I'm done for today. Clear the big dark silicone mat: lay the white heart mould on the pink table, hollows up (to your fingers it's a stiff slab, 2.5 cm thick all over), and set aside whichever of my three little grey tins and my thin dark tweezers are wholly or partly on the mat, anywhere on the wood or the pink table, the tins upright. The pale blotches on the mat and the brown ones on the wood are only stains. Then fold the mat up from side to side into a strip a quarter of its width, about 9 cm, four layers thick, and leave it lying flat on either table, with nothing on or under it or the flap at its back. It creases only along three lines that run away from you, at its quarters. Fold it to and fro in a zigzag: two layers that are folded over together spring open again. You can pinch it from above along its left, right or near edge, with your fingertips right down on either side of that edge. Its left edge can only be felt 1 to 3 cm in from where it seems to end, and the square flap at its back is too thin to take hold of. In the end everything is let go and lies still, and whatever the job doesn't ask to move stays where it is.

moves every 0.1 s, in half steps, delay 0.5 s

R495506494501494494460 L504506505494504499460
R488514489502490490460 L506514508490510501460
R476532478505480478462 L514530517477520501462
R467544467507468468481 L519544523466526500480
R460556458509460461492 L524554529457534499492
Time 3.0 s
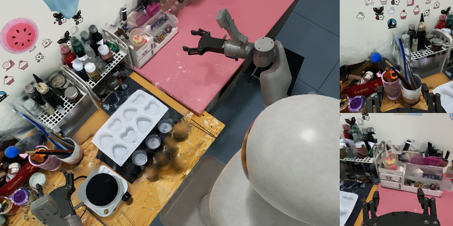C567 R518682400412526541541498591071e604710315 L415682277444525579582503557070e513711207

R454562455511456454500 L528560534453542500500
R453562453513454453500 L527562532450542500500
R454560455511454454500 L527560532450540503500
R454560455511454454500e489410624 L527560532450542503500
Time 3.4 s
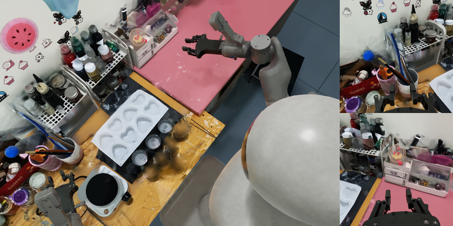C567 R515686397412535531530491595026e609708321 L418686280452534581588509548025e508708201

R453558456514454454500e465402618 L527560532450542500500e388398500
R455560462516454453500 L523556533452542501500e393400524
R453556459514452454500 L517556527451540504500
R451552460513454456500 L523554533450542503500
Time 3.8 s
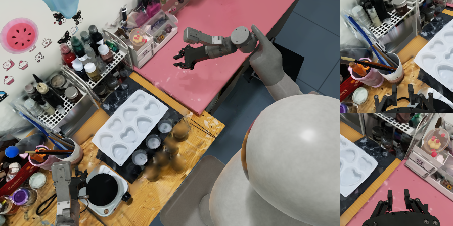C567 R505699387421561507494481598021e615697342 L424699287476561575597519515020e489696190

R449550457513454456500e376402557 L525552539452544501500
R453544466512458461500e380394543 L518542534459538503500
R461538478515464464500 L512536524464530504500
R473522489511476475500 L507524518474520503500
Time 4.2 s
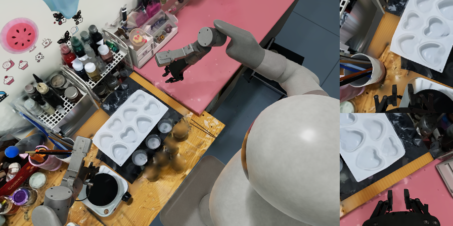C567 R497713376447584490455482587021e605680363 L431713293497585553596517478020e468678193

R482512491506486485500 L501514510484514503500e484456547
R493506501503494495500 L498504504493506501500
L494498502
hold
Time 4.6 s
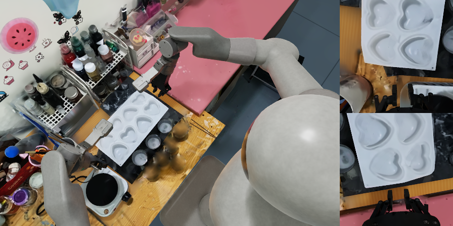C567 R488725367479596484426495567021e583665372 L437725300508597522585505447020e455664210

hold
hold
R501502507 L498502507
R502504512502502499500 L495506512500502500500
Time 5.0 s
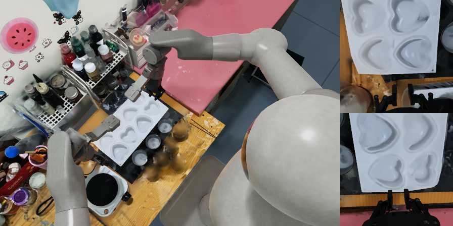C567 R485727365489598486420500560021e572657372 L438727302509599511580500440020e452656219

R504516517 L494516518
R505526519502504499500e500484503 L493524519e496486524
R506538510e497484503 L498538510e497486518
R505540512 L493540501
R503532503 L499532498
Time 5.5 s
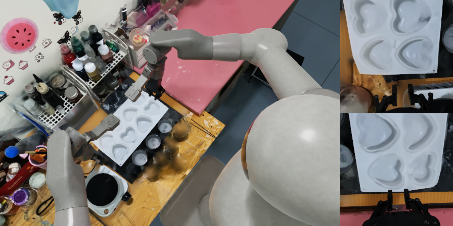C567 R485727366489598486420500560021e572657373 L438728303509599511580500440020e452656220

R502526496 L503526497
R500514497e496490501 L502514499e498490504
R500508497e496488501 L502506499e498488504
R500498503 L494498499
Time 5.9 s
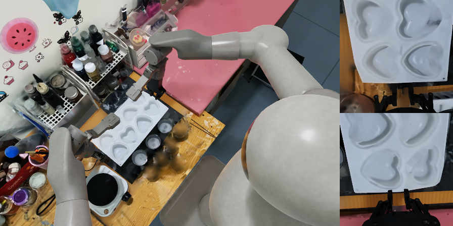C567 R485733368489599487421499561021e572655373 L436733306508599511580500440020e452655223

R498500501
hold
hold
R495500494 L504500507
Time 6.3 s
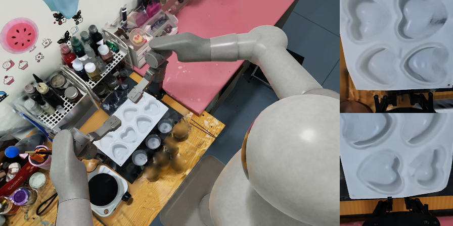C567 R486737368490599486421500561021e571656373 L437738305509599511580499440020e452656224

R490500488 L509500514
R487500485 L513500515
R488500486 L512500514e497484515
R491500489e487480500 L509500511e497480513
R491498486e488476502 L510498512
R490488488 L510486512
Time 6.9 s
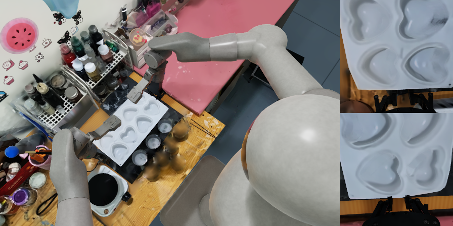C567 R485737368490599487421500561021e570655373 L437737306509599511580500439020e452655225

R490478488 L510476512
R498458491 L518458516
R505442493 L525444518503504497500e495460504
R527448514e528452515 L549448540508506494500e497466513
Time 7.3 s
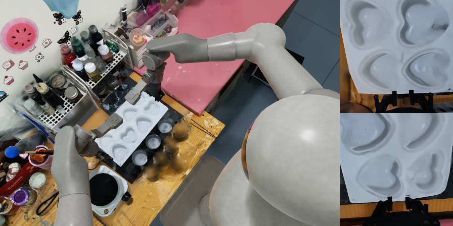C567 R484737367490599487422500562021e569653372 L438738307508599510580500440020e451652227

R547460531500498500500e544452518 L567460556510504494500
R572476555503498497500 L597480576514506488500
R582488561503498497500 L608490582515506487500
R589494564503498497500 L617498585514504486500
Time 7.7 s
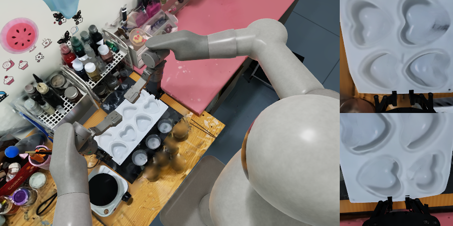C567 R484732368491599488422500562021e570649373 L438733308508599510581500441020e451650227

R591494565503498497500 L617498585514504486500
R591496565 L617498585514506486500
R588496565500498497500 L617498585514504486500
R587496563502498496500e557480497 L615498581514504486500
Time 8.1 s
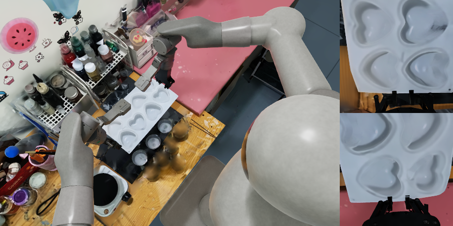C567 R497726378492599490422500562021e580642376 L450727319512598517580501441020e451648231

R584494563503500497500e552480493 L613496580517504486500
R583494566503500500500 L615496581517504486500
R585496567502498499500 L618496582516504484500
R588496568502500499500 L619494583514504486500
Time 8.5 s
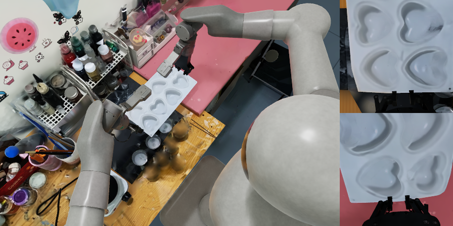C567 R517726394495600494421500562021e595640378 L470727335519595526580501440020e454655240

R585496567502500499500 L618494582514504486500
R573506556502500499500 L606502571514504486500
R561514548502500499500 L594508562513504487500
R533524524 L565516540508504491500
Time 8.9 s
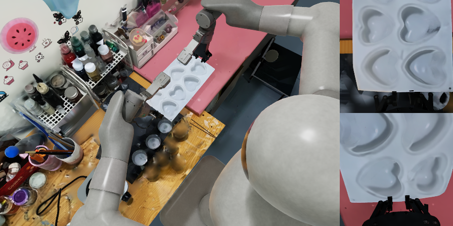C567 R536726410498600498421500562021e606637377 L489728352525590536580501440020e461664250

R512530505 L542518522506504495500
R495524491 L522514511
R491514489 L519504505
R493506495e490490503 L510500497
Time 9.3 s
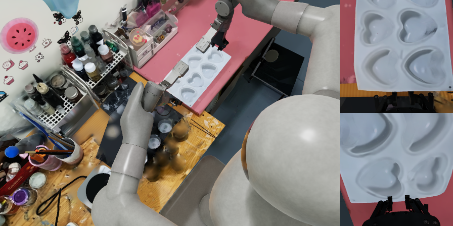C567 R554726425500600501421500562021e613638375 L508729366532585543580500440020e470671261

R498504501e490488503 L505500491
R502498509 L500500484
R507500515 L495500481
R506500510 L495500488
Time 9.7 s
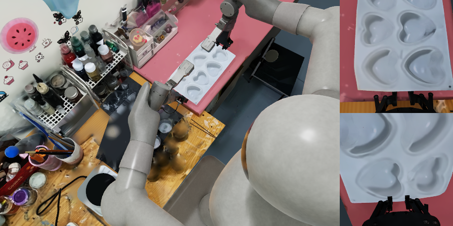C567 R559731429501600502422500562021e613639375 L512733370534583545580500440020e474674263

L501500494
L503500497
hold
hold
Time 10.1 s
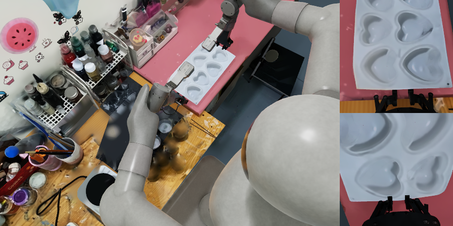C567 R559731430500600500421500561021e612637375 L512733368535582545579500439020e473675262

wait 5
R500488500 L494490490497506503500
R500476500 L485480479495512507500
R487458485501486502540 L459470456493522519540
R475448466501472502540 L444468432489532525540
R449462436501452502537 L427478410489538527538
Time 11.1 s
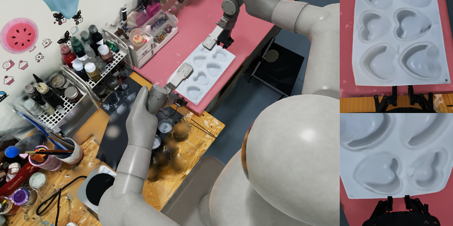C567 R560731430500600500421500561021e612637375 L512733367535582545579500439020e471674261

R435480413501438502518 L420494392489538530519
R427490397498430501508 L420502385487538531508
R429494396498430501500 L425504385487538529500
R423496392500426503500 L424504384486538527500
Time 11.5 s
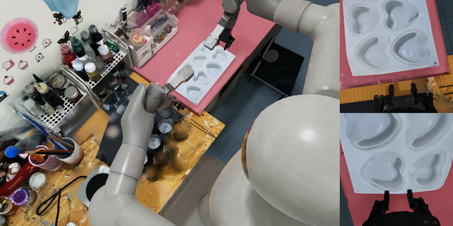C567 R559726428501600500417501556043e613636375 L508729359535587536570501429041e467667259

R421496389500424503500 L423506379485540528500
R422494391501426502500e449478511 L427504387486538527500
R423494392500428500500e440474509 L432504390488534526500
R428496391500426500500 L449502420493526519500
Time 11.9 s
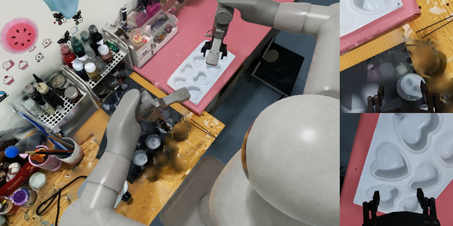C567 R547723410501600500401501514070e614634375 L493728337524595519547506412069e457653249

R425498388500424500500 L468500449495516512500e496456477
R426502390500426500500 L484498477497508505500e502458499
R428506391500428500500 L491496495
R430514391500428500500 L497498503
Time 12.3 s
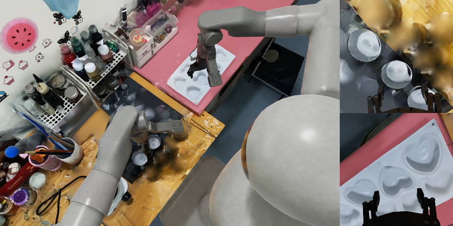C567 R531723387500600500408500461070e606632376 L478730312508600504519502402069e452642238

R430520391498428501500 L497498503
R434526396497430500500 L497498503e505474512
R435528400499434498500 L498500504e506470513
R454522426500454500500 L494498502
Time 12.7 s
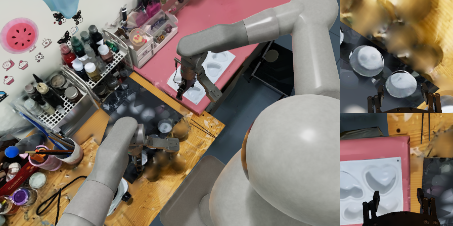C567 R516723365501600500442501419070e589630377 L473730303501600499509499400069e451635233

R470514452498472501500
R486504480498488501500
R495500491e491490495 Le504484507
Re495486497 Le504484507
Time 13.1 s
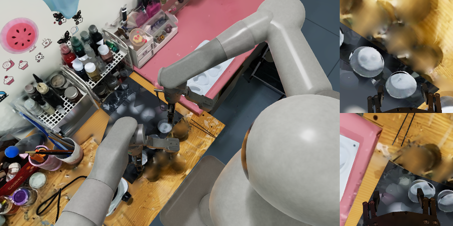C567 R502727344500600501491501400070e571633374 L473730303502600500509499400069e452633234

R497496503
R496496501
R497498500
hold
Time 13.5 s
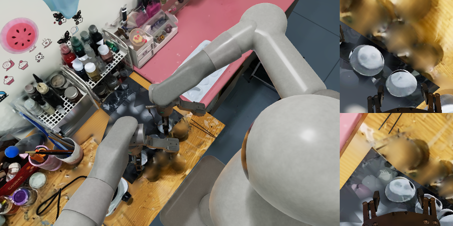C567 R497730336500600500509500400070e562637371 L473730303501600499509499400069e452632234

hold
hold
hold
hold
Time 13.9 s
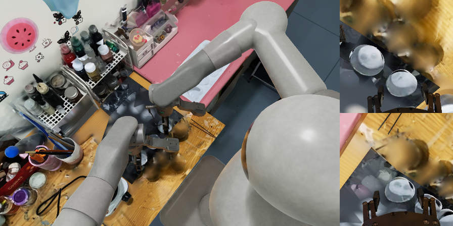C567 R497730336500600500509500400070e562635371 L473730303501600500509499400069e452630235

R497504497 L497506500
R493510495 L494512499500500503500
R495522497 L494524499
R497532497e485504492 L497532497
R500528497e486496493 L499528496
R501520504 L500522497
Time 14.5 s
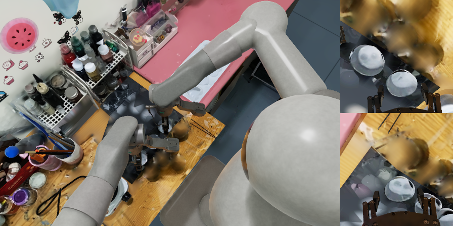C567 R497730336500600500509500400070e561635371 L473730303501600500508500400069e452630235

R501510504502500499472 L500512500500500500472e502496509
R503506500500500500472 L502506499500500500472e502492506
R503504500500500500482 L497500500500500500482
R503504500499500498489e495488497 L499500498500500500483
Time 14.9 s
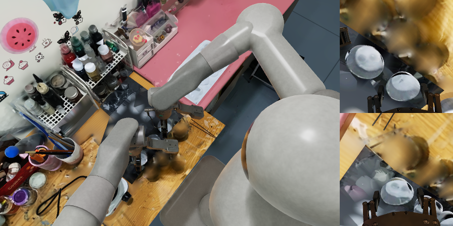C567 R496734334500600499509500400070e559636370 L472734303500600500508500400069e452631236

R503504500499500498489e495488497 L499500498500498500483
R503504500502502499489
R503504500
R503504500
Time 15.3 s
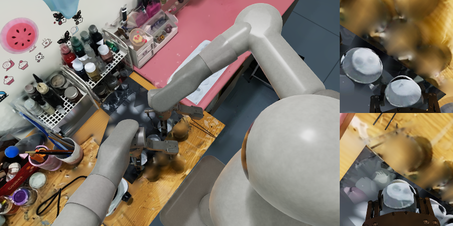C567 R495736335499600500509501400054e558636369 L472737303500600500508500400060e453632237

R503502500
R503502500
R504492499 L502490499
R506484498 L503480497
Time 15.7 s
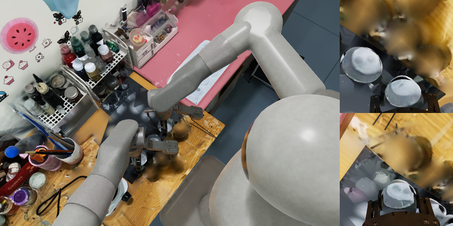C567 R495736335500600500509501400054e558634369 L472737303500600500509500400060e453631237

R524472488 L523470481
R542464478 L543468464
R568476459500500500490 L565480443
R586488450e532468510 L579492432
R584504451e526484509 L579506432
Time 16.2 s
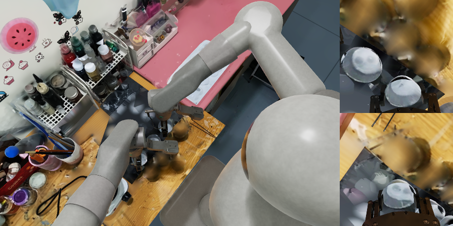C567 R496735334500600500509500400054e558634369 L472735303500600500509500400060e452631236

R570512462 L571514438
R545524476 L546528459
R524532488 L523536478
R509524498 L508526491
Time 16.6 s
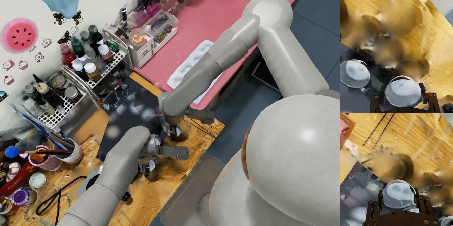C567 R507731327500600500508500400054e562629370 L482731294500600500510500400060e452628232

R506512498 L505514496e497518500
R501504502499500498518 L500506500500502500514e499512498
R500502503499500498518 L499504498500500500511
R498502504500502500513 L497502500500500500509
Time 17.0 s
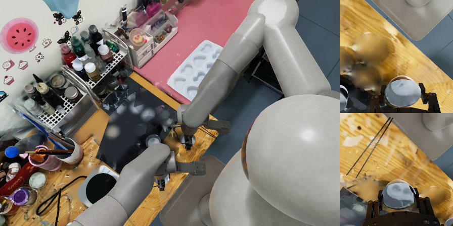C567 R518734320500600500509500400054e565629372 L493734284500600500509500400060e451630229

hold
hold
hold
hold
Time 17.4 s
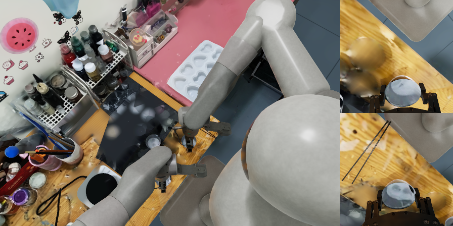C567 R519736320500600499510499400062e565631372 L494737284500600500509500400064e451633230

hold
hold
hold
hold
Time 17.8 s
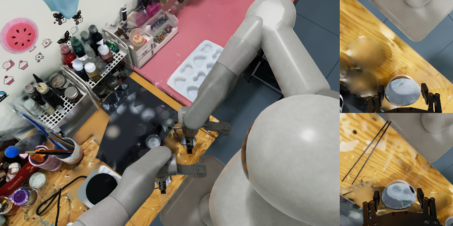C567 R519737320500600499509499400070e565630372 L494737284500600500509500400069e451633229

R500486500 L500492500
R500474500 L500484500
R488458517501506502500 L499470506
R478448534501512502500 L501460510
R454464570501526502465 L493462532
R437486597501538502465 L487468550
R431500614501546502476e511520507 L479482575
R433504616501548502493e501528504 L476496590
R435512609500548500500 L476504596
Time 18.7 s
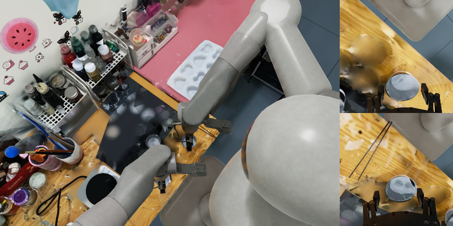C567 R518731322501600499505499400070e567627372 L494733284500600500509500400069e451631229

R438516604500546500500 L476506596
R447526586502544499500 L480506585
R458534571502544499500 L484506571
R475530545502530499500e481534495 L492504546
